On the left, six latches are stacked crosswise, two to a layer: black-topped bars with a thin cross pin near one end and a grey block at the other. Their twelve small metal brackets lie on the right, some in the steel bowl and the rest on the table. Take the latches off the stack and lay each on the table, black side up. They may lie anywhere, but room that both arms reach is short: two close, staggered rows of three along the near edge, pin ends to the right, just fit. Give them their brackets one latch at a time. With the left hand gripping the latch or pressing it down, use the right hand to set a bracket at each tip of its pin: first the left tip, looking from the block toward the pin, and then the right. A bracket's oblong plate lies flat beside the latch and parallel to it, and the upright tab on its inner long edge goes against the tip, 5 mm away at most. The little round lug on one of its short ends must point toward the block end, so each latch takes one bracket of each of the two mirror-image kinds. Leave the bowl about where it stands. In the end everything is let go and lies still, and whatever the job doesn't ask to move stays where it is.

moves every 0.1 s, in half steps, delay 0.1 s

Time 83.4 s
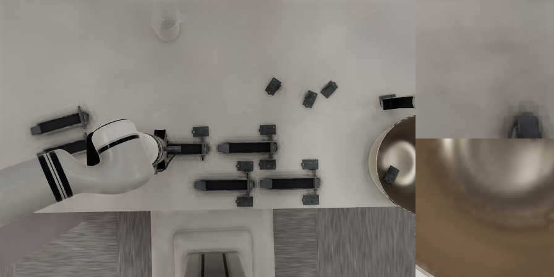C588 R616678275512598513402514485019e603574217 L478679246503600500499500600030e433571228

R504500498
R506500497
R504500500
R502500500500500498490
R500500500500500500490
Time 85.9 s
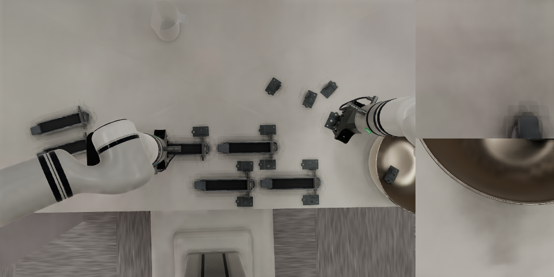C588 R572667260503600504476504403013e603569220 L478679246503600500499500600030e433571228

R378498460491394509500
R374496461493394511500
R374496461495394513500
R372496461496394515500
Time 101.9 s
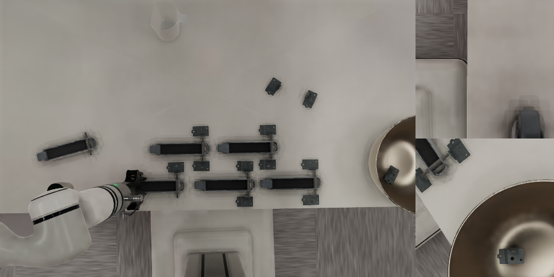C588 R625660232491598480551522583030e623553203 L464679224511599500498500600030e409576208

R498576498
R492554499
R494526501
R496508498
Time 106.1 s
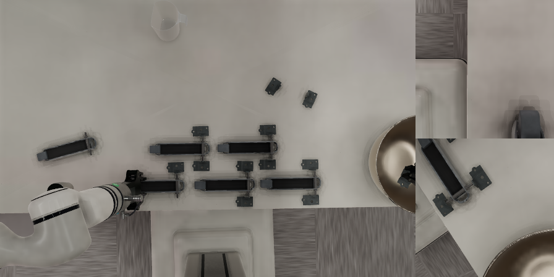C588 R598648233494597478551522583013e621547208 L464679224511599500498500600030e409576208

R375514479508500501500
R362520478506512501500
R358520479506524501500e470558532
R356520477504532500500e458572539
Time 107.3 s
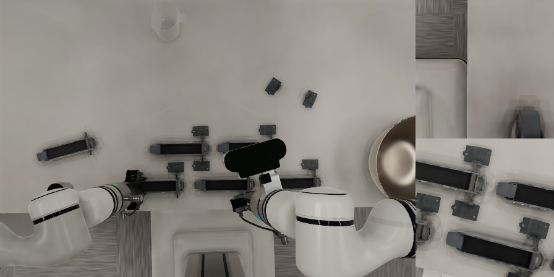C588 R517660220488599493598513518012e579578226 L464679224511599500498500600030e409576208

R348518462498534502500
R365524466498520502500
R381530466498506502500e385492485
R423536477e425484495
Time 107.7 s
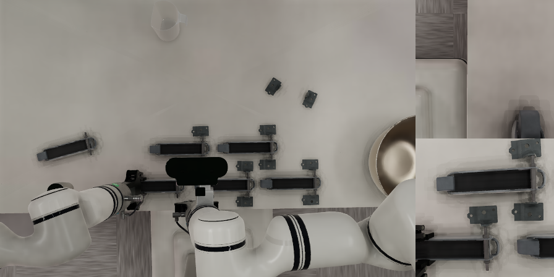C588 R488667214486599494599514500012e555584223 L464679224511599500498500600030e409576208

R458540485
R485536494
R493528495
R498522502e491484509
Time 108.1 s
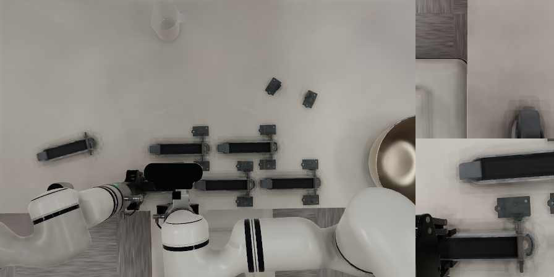C588 R485674212486599494599514501012e548582222 L464679224511599500498500600030e409576208

R497518506e489480511
R496510517
R500508516
R499508510
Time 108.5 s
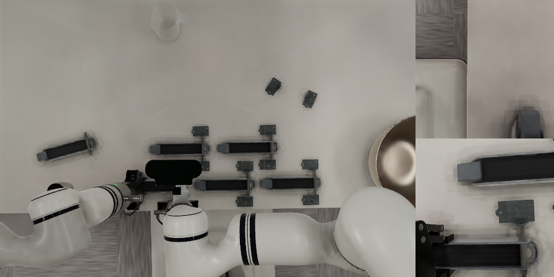C588 R485676215486599494599514501012e547580223 L464679224511599500498500600030e409576208

R499508506e491484509
R498506500e491484509
R498500504
R500500502500500500514
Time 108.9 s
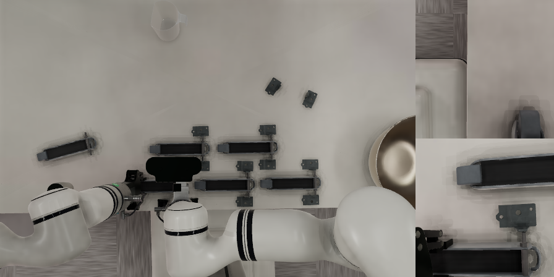C588 R485678215486599494599514501012e546578224 L464679224511599500498500600030e409576208

R500500500500500500514
R500500500500500500510
hold
hold
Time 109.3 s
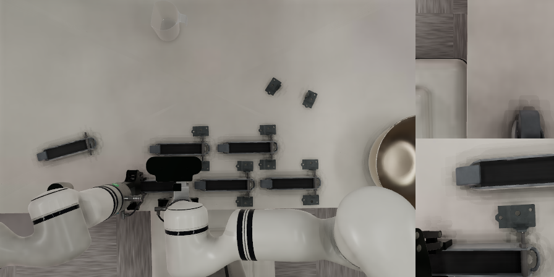C588 R485678215486599494599514501025e546578225 L464679224511599500498500600030e409576208

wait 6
R502482502500500500506 L500500500500500500515
R504464503500500500506 L500500500500500500515
R521452522 L500500500500500500513
R539448538502496500500e539454540
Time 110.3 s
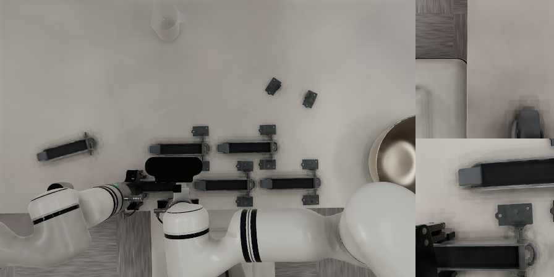C588 R488670216486599493599514502031e551574229 L464679224511599500498500600044e409576208

R567464569508486501500e563452543 L498488500
R583478591512474501500 L498476500
R601490605514466500500 L483458508
R606496608516458502500 L473446513
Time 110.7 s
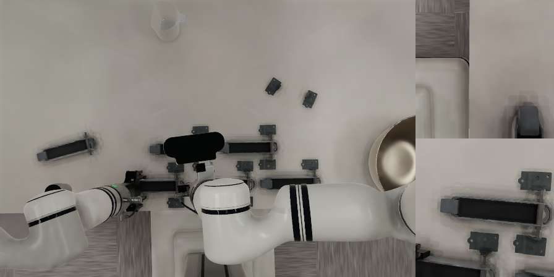C588 R504666234486599498595514528031e566566234 L463673224512599499498501600044e405571207

R612500614518456500500 L451452530503494496500
R610498612518456500500 L438460540505488491500
R610498610518456500500e587486488 L415470548503480488500
R614500609520458498500e578492483 L408476557502478484500
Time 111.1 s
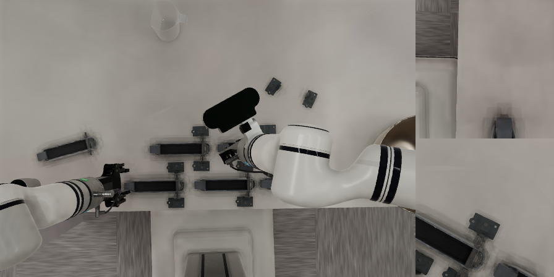C588 R526666256485599507578508563031e582561234 L450665232520598503491499600044e398562201

R613502607518458496500 L399482562502474484500
R609500606518458496500 L403484562502474482500
R596508595514472498500 L414484555500478484500e488504469
R586518580508482497500 L425486547501482488500
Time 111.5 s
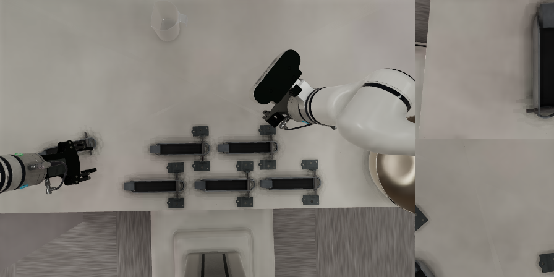C588 R548667277485598514556497583031e590562231 L431661245530595508478499597044e393557195

R552528546502494500500 L453492528499490492500
R518536516 L470496516498494496500
R498526500 L489498507
R494510497 L498498504
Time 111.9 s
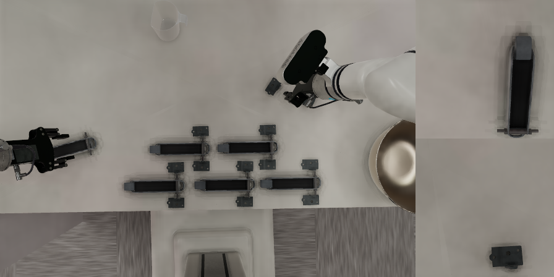C588 R553672282485598514556497583031e590565230 L425661248532594508474500597044e393558194

R494502497
hold
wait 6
R496506500502498500500 L490510497
R490510503 L479518494
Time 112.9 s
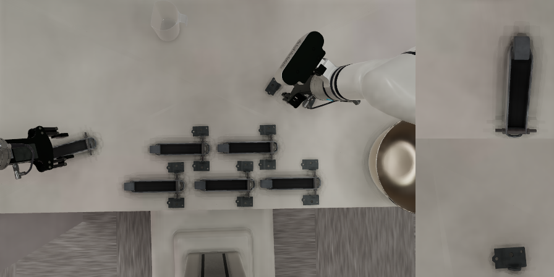C588 R552673282484598514555497583031e588567230 L425662248533594509475500597044e394560194

R485518506 L452538486
R481524510 L435554482
R479522509 L437560479500496498500
R481516506 L450554484
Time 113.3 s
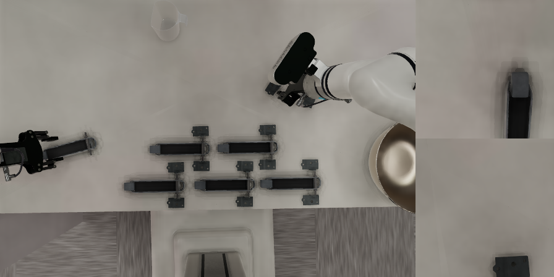C588 R549677284485598515555496584031e584569231 L412672245533594509475499597044e396566194

R487510506 L472544487
R488508503 L493536495
R494504503500498500487 L504524502
R498502502500498500487 L502516502
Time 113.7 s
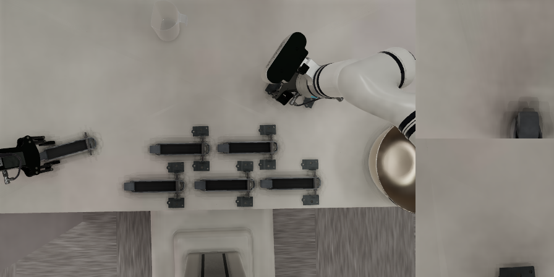C588 R548678284484598514554496584026e581571231 L410678244533594509474500596044e398571195

R500500502500500500482 L500508502500500500460
R500500500500502500489 L498502500500500502460
R500498500500502500494 L498500500500500502469
R502498500500500500495 L494500499500500500470
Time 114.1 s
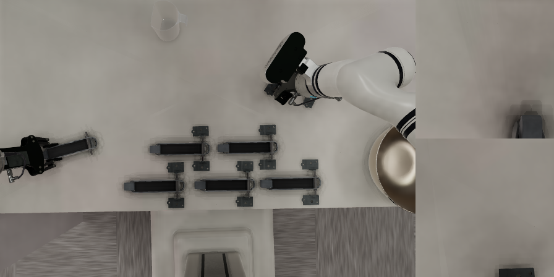C588 R547678284484598514554497584013e580571231 L411679244533594509474500597030e399572196

R506500501500500498495 L492500497500500500470
R504500502500500498495 L500500500500500500470
R498500500500500500504
L496500500
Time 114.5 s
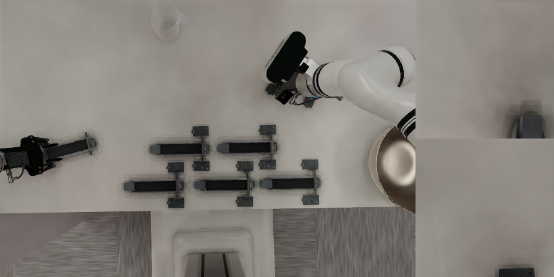C588 R548678285485598514554496584013e580571231 L410679244533594509474500597030e399572196

L496500498
hold
hold
hold
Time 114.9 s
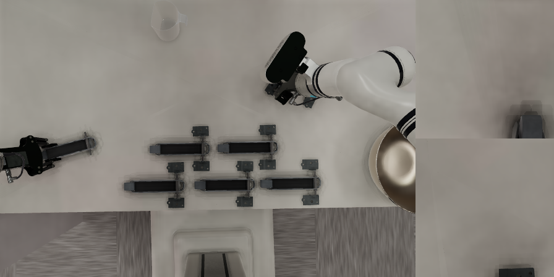C588 R547678285484598514554496584013e580571231 L410678244533594509474500597030e398570195

L500484500
L500466500
L523458505
L548458510
L590472526502506502490
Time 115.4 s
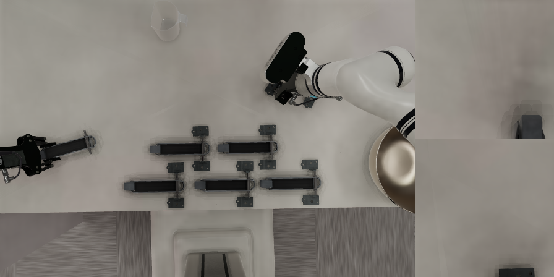C588 R547678285484598514554496584013e580571231 L418671246533594509473501596030e397567196

L611484533500510504490
R502494500 L636490540502516502490
R502488500 L640494544502518502490
R506474499 L644494541502518500490e552526568
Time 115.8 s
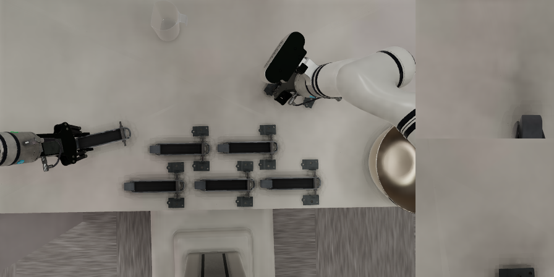C588 R547677284484598514555497584013e581570231 L441669252532595506480501598030e401566203

R508462497 L646492543502518500490e565530569
R503462494500506498500 L648494539500518500490
R499466488500514498500 L650494541502518502490
R486474482500526498500 L648494539502516502490
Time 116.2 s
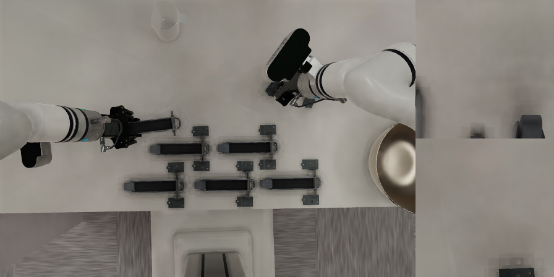C588 R546671281485598514560498580013e585565232 L469668261531595503490500599030e416570218

R483480480500538496500 L647494537500516500490
R473484475500548496500 L633502533500512500490
R468488470500554496500 L620510526500508500490
R464494466502554496500 L586524516
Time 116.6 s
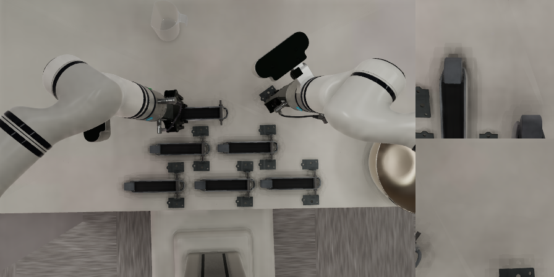C588 R541668276492598517586498551013e584562234 L495669268530595501498500600030e437572228

R459498463502554498500e468518502 L559536509
R462500464504548500500e468528498 L529536503
R470504465504546498500 L518530500
R472506471502532498500 L508522499
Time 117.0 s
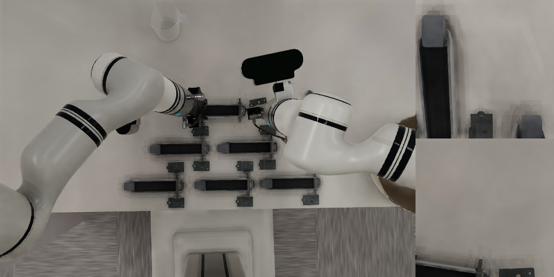C588 R534668269501598520599496511013e578564234 L501676269530595500499500600030e450574229

R469506476502520500500 L508516499
R480506482502510500500 L508510501
R486508488 L508506501
R496504497 L506504499
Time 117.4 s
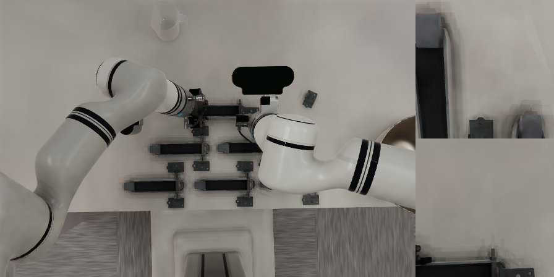C588 R530670265503598521600496502013e573566234 L502678269531595500498500600030e454576228

L504504500
L502504500
hold
hold
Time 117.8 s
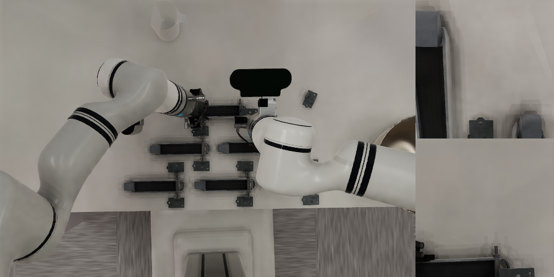C588 R530670265503598521600496502013e573566234 L502679269531595500498500600030e454576228

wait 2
R496492515
R489484527
R474472553500502502500
R464466573
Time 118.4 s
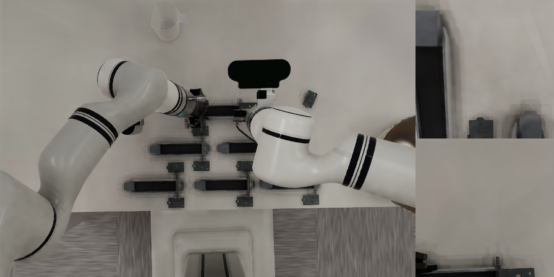C588 R527665274504598521600496502013e568566235 L502679269531595500498500600030e454576228

R469496562
R474532535
R485546508
R487542495
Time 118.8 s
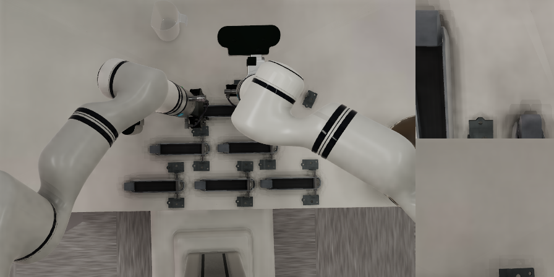C588 R524669281504598522600496502013e560567234 L502679269531595500498500600030e454576228

R493536491
R497530492
R497522490
R498518486
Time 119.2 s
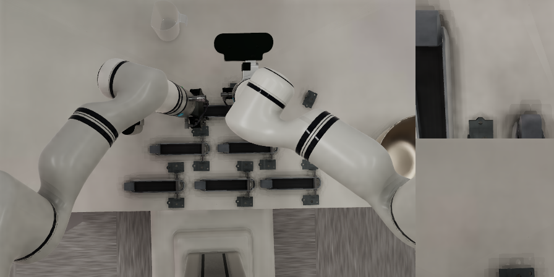C588 R523675280503598521600496502013e557570232 L502679269531595500498500600030e454576228

R498514486
R498512486
R499508492
R499508494
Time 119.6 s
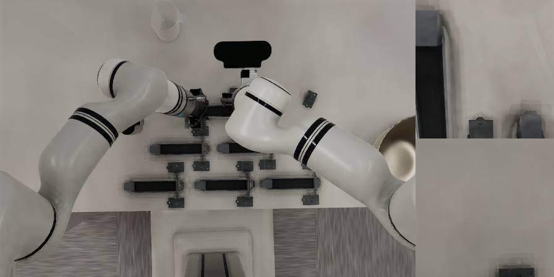C588 R523677278503598521600496502013e557572232 L502679269531595500498500600030e454576228

R500506498
hold
hold
hold
